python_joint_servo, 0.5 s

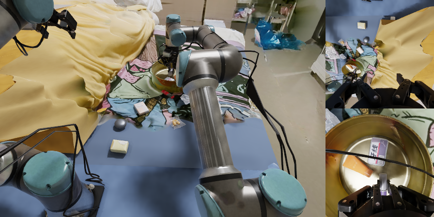R joints 103 -25 33 -98 -90 33, 822 15 17, -1 0 -100, 34 94 0, 23. L joints 73 -126 111 -102 -82 -16, 372 368 423, 48 -1 -88, -2 100 -2, 88. Camera -288 -29 735, 73 6 -68, 9 -100 0
right.servo_j([1.792, -0.428, 0.574, -1.711, -1.570, 0.571])
right.gripper.move(0.023)
left.servo_j([1.274, -2.206, 1.938, -1.788, -1.439, -0.286])
left.gripper.move(0.088)

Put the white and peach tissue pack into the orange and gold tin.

right.servo_j([1.792, -0.439, 0.541, -1.667, -1.570, 0.571])
right.gripper.move(0.038)
